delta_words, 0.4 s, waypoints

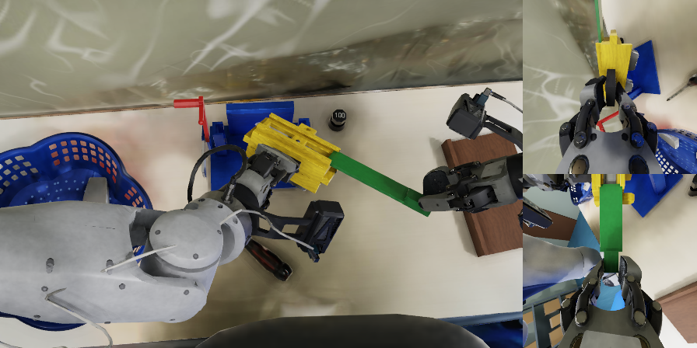R 230 705 169, -79 61 -9, 43 65 63, 26. L 22 700 216, 44 63 64, -28 77 -57, 15. Camera 908, 0 96 28, 100 0 0

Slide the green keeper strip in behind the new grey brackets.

R left 49 down 3 away 30 tipaway 0 close 26 L right 0 tipaway 0 close 15
